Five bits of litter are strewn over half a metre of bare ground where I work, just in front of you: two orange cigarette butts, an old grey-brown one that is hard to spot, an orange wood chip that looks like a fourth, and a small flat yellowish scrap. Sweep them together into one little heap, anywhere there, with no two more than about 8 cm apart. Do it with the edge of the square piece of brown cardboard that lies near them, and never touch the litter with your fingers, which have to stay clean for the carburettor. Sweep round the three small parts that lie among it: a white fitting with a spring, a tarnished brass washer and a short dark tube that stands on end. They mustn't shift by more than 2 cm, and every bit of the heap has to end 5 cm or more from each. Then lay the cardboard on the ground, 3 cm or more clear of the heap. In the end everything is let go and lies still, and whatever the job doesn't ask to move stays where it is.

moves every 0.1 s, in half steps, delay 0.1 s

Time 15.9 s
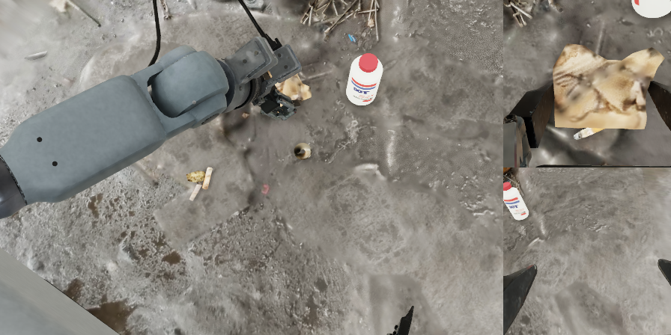C575 R563720261536558573589501455101e486637141 L519768361546581537551510415076e411682284

L512510528503476501490
L501522512502468499490
L492524496500470500490
L487518492500474500490
L477510474497486502490
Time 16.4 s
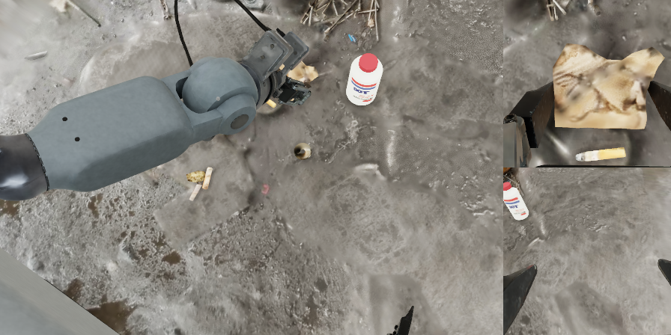C575 R563720261536558573589501455101e486637141 L519772367535580549572510432076e415681290

L468506461495498506490
L455504453492488506490e462506487
L448504453491476504490e469506480
L468502464494484502490
L473502458490486500490
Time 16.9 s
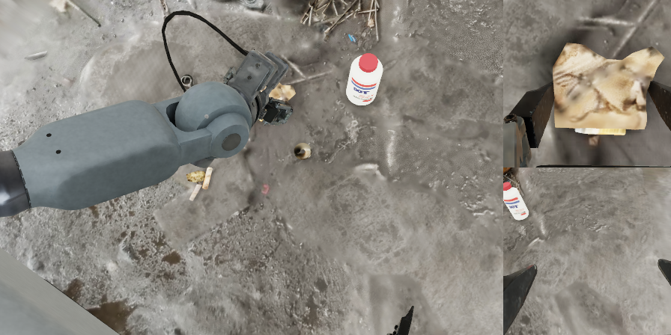C575 R563720261536558573589501455101e486637141 L509774357525584548580509441076e410682287

L461502451488482501490
L463504450490484500490e471502486
L466504448491488501490e466502497
L461502447492492506490
L475500447492494503490
